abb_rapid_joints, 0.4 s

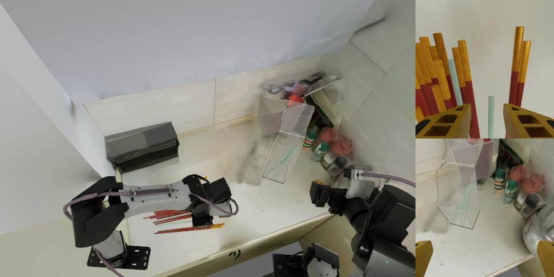R joints -24 29 58 -63 -19 -12, 175 -325 280, 84 0 -54, -1 -100 -1, 94. L joints -62 97 60 -46 2 17, 141 34 37, 3 -11 -99, -98 -19 -1, 28. Camera -98 12 875, 56 3 -83, 6 -100 0
T_ROB_R: MoveAbsJ [-23.6,29.3,57.6,-63.3,-19.5,-12.5], vmax, fine, tool0;
T_ROB_R: g_MoveTo 94.0;
T_ROB_L: MoveAbsJ [-62.4,97.1,59.6,-46.3,1.7,16.8], vmax, fine, tool0;
T_ROB_L: g_MoveTo 28.2;

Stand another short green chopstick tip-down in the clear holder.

T_ROB_L: MoveAbsJ [-62.6,98.2,59.6,-46.8,1.8,17.2], vmax, fine, tool0;
T_ROB_L: g_MoveTo 17.9;
